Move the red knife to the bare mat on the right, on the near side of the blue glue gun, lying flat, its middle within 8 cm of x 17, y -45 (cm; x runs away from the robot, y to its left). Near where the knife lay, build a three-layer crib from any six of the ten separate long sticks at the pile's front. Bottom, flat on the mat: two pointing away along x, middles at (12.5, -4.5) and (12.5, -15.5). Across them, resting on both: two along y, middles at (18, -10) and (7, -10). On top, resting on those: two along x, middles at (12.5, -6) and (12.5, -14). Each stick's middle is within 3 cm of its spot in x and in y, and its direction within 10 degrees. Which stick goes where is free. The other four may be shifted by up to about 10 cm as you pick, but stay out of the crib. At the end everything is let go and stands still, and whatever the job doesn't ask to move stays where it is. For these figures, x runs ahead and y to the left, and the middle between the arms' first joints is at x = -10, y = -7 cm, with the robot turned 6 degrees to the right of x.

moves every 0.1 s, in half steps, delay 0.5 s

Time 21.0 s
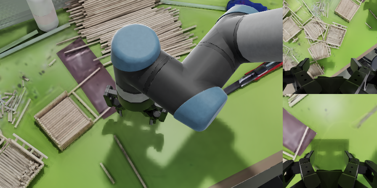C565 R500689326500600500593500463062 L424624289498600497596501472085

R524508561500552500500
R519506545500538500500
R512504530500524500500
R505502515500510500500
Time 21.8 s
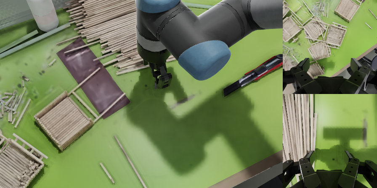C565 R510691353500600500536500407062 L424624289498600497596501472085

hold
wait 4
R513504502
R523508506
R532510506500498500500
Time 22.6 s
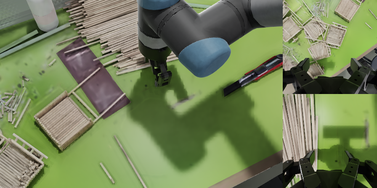C565 R510692354500600500534500406062 L424624289498600497596501472085

R525508505
R515510501
R506512499
R506516491
R509516482
R509512482
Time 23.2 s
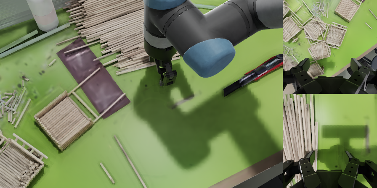C565 R513693355500600500534500406062 L424624289498600497596501472085

R508508480
R510504478
R511504473
R510502478
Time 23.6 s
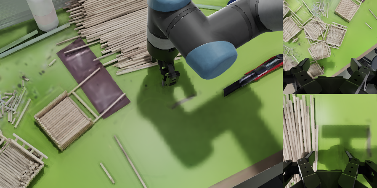C565 R514695355500600501534501406062 L424624289498600497596501472085

R506500480
R488486478
R468472473
R472476479
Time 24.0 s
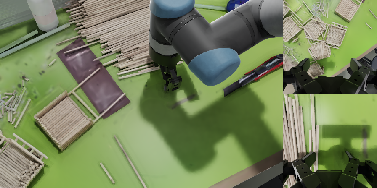C565 R515696353500600500534500406062 L424624289498600497596501472085

R488488488
R499498496
R501498496
hold
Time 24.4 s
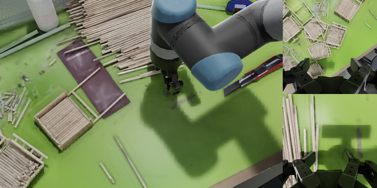C565 R516696350500600500534500406062 L424624289498600497596501472085

hold
hold
hold
R508506498500506500500
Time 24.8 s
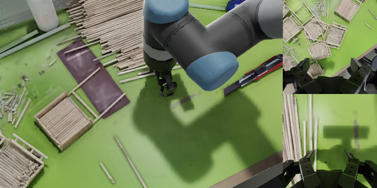C565 R512693348500600500534500406062 L424624289498600497596501472085

R516514499500512500500
R518514501500514500500
R513516502500508500500
R504516501
R505514493
R506508489
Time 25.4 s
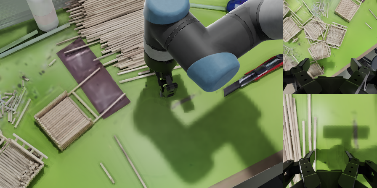C565 R513693347500600500534500406062 L424624289498600497596501472085

R507504482
R505502485
R505502483
R505502485
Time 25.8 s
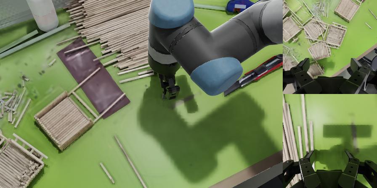C565 R515695347500600500529500404062 L424624289498600497596501472085

R505502485
R504502487
R502502491
R502488498500500500460
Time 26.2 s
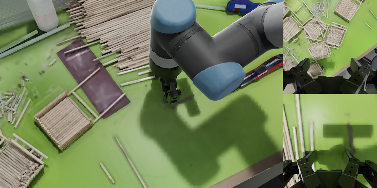C565 R516696345500600500528500404062 L424624289498600497596501472085

R501472504500500500460
R501474504500500500460
R499488504500500500474
R500500502500502500489
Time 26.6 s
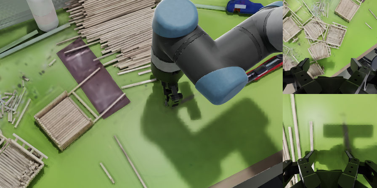C565 R516696343500600500528500404062 L424624289498600497596501472085

hold
hold
hold
R497500515
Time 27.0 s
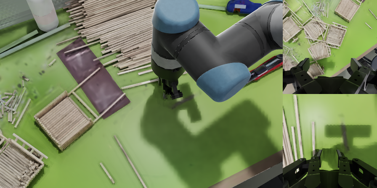C565 R516692343500600500528500404029 L424624289498600497596501472085

R493500526
R490500534
R490500532
R490500532
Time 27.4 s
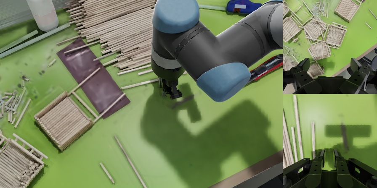C565 R516692343500600500528500404018 L424624289498600497596501472085

R493502526
R496504519
R498506513
R498510509
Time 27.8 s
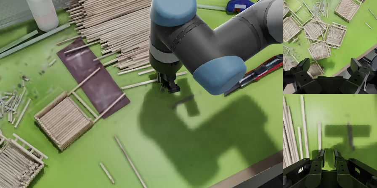C565 R515692347500600500528500404018 L424624289498600497596501472085

R499516504
R498514502
R500510502
R502506500
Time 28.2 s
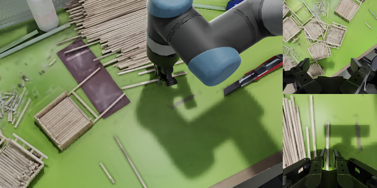C565 R514692351500600500528500404018 L424624289498600497596501472085

R502504500
hold
hold
hold
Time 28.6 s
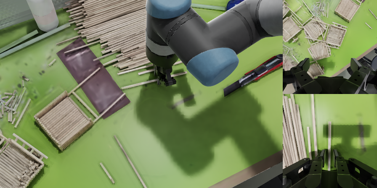C565 R514694352500600500528500404018 L424624289498600497596501472085

hold
R500502500500500500482
R500500500500500500482
R500500500500500500483
R500498500
R500462500500500500495
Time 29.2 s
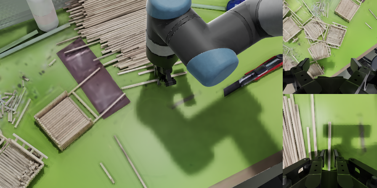C565 R514694352500600500528500404018 L424624289498600497596501472085

R500426500500500500495
R500434502
R498470502
R498496502
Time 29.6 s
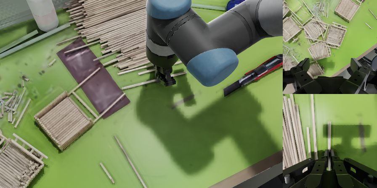C565 R514695352500600500528500404005 L424624289498600497596501472085

R498496500
R498496500
R498496502
R498496502
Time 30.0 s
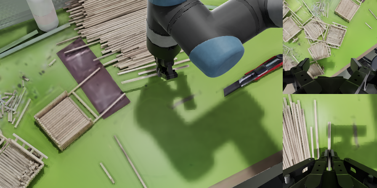C565 R514686351500600500528500404005 L424624289498600497596501472085

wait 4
R500500498500498500495
R499500494500492500495
R499502486500484500495
R500502478500474500495
R501504471498466500495
R501504465498458498495
R502506459500452498495
R504508455500446500495
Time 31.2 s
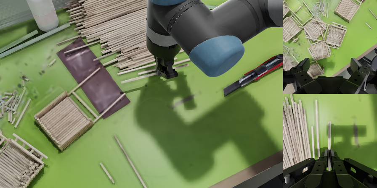C565 R514685351500600500530500405005 L424624289498600497596501472085

R503508451500440500495
R504508448498436500495
R506508446500434500495
R508508446500432500495
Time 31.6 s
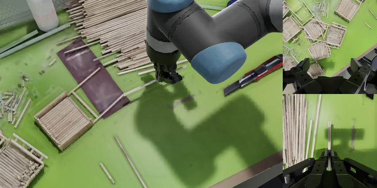C565 R514685347500600500550500413005 L424624289498600497596501472085

R508508446500430500495
R510508445500430498495
R512510445500432500495
R512510447500432500495
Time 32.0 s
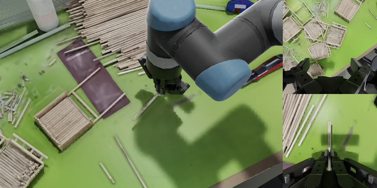C565 R514686339500600500578500438005 L424624289498600497596501472085

R513510449500434500495
R511508453500438498495
R512508455500442498495
R513508459500446500495
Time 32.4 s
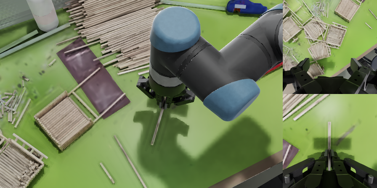C565 R515687330500600500597500476005 L424624289498600497596501472085

R513508463498452500495
R512508467498460500495
R509506474500468498495
R508506478500476500495
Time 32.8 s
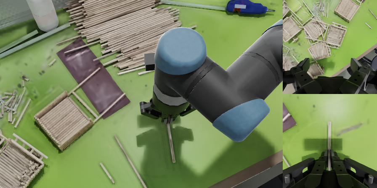C565 R517688321500600500599500516005 L424624289498600497596501472085

R505504485500484500495
R504504491498492500495
R503504495
R504504497
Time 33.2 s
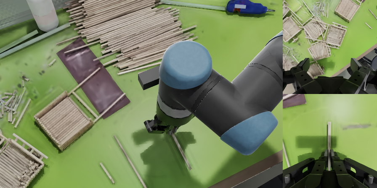C565 R519689316500600500590500543005 L424624289498600497596501472085

R504502497
R504504497
R502502498
hold
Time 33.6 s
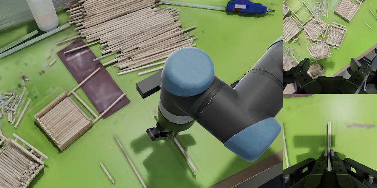C565 R519690314500600500586500552005 L424624289498600497596501472085

hold
R500510500
R500520500
R500526500
